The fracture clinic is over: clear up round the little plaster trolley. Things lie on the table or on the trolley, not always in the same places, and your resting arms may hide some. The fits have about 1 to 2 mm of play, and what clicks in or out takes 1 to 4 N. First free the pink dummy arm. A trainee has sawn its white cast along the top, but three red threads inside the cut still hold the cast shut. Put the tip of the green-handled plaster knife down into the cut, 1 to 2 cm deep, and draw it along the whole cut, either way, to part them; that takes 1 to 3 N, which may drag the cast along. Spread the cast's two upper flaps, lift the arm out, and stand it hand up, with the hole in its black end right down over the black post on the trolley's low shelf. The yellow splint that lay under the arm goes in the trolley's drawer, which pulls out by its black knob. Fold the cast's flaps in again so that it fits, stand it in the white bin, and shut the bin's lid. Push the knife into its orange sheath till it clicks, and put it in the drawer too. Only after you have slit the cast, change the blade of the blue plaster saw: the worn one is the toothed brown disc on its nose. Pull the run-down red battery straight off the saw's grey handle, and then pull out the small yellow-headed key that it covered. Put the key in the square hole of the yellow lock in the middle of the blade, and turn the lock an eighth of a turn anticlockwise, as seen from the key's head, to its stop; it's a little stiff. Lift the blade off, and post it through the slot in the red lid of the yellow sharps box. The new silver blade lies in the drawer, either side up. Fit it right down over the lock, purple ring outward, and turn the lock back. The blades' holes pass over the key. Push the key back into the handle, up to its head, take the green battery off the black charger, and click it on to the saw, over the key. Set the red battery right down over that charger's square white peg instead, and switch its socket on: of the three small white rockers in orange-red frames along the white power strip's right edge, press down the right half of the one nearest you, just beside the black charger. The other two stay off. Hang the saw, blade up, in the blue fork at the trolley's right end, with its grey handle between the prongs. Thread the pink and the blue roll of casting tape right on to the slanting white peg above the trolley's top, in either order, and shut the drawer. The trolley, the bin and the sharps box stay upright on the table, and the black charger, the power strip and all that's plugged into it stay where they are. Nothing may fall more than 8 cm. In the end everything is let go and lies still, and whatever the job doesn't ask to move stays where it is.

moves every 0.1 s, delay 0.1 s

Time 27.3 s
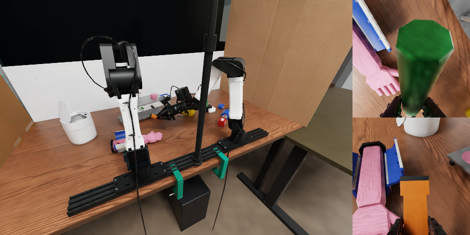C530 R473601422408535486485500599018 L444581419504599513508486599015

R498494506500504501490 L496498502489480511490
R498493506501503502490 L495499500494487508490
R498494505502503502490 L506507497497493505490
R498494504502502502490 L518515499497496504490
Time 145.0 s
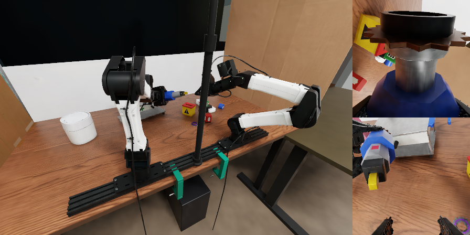C530 R529569432424545547562529573037 L488581449551533579488411545054

R492489486502494511500
R497495493499498505500
R491501502498500502500
R482504509
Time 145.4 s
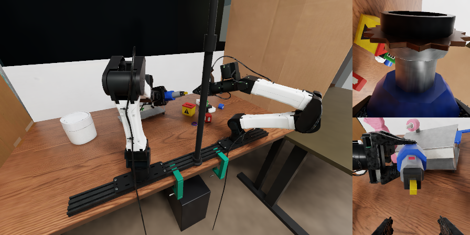C530 R525565428415533542551532580037 L488581449551533579488411545054

R486508509498502500500
R495510506497503499500
R502502504498504501500
R502498504499504502500
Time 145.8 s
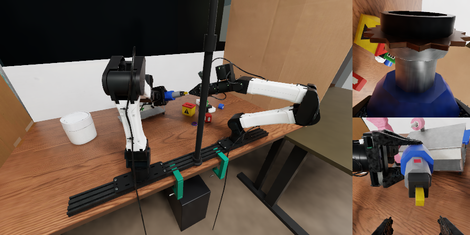C530 R520567429414534539550533580037 L488581449551533579488411545054

R502498503499503501500
R502499503499503501500
R502499502
R502499502
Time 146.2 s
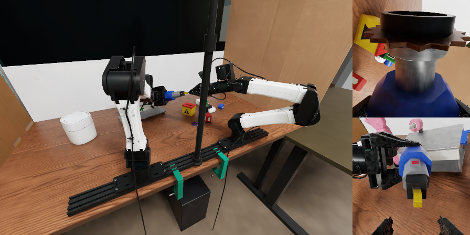C530 R521567429415533541551534579037 L488581449551533579488411545054

R501499501
hold
hold
R492502505498499499500
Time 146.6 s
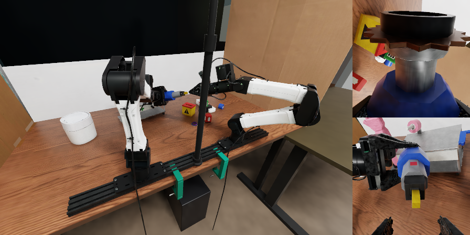C530 R521567430415533541552534578037 L488581449551533579488411545054

R483504509496499498500
R479507510495499498500
R480504509
R488495505
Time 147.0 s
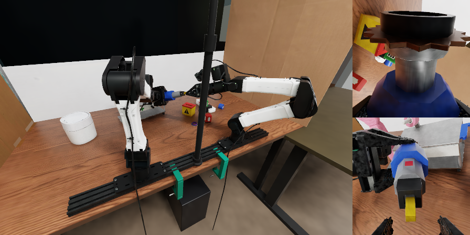C530 R516570432416537540553536577037 L488581449551533579488411545054

R494494502
R497492501
R497491500
R497491500
R497491500
R497492500
R498492501
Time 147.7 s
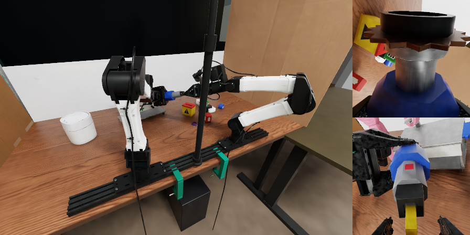C530 R514571433416538539552537577037 L488581449551533579488411545054

R499493501
R499496500
hold
hold
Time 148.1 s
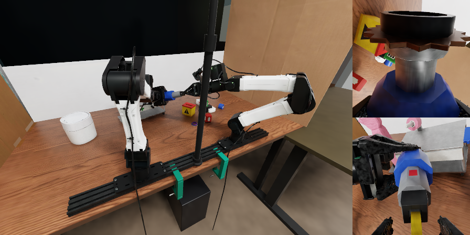C530 R514569433416536539552537577037 L488581449551533579488411545054

hold
R500499500501500500464
R500499500501500500464
R500500500501500500487
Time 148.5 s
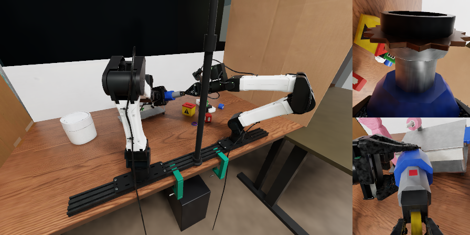C530 R514569433416536539552537577011 L488581449551533579488411545054

R500500500500500500494
R500500500500500500494
R500499500500500500494
R503497497501502500494
R505494494501503500494
R511493491501505499494
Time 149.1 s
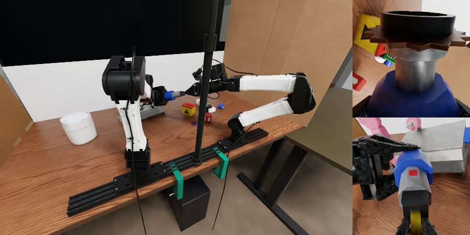C530 R514569433416536541553536577008 L488581449551533579488411545054

R515490489500505499494
R520488488500504500494 L497501501
R522488488 L497501501
R516491492 L497501501
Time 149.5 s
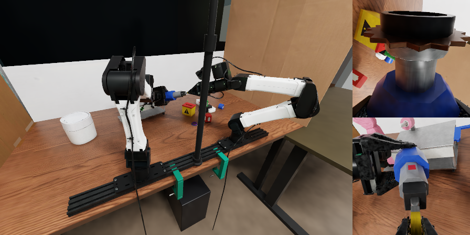C530 R519567430419538545557534575008 L490581448552533578489411545054

R507494496 L498501501
R502502499
R502504499
R502504499
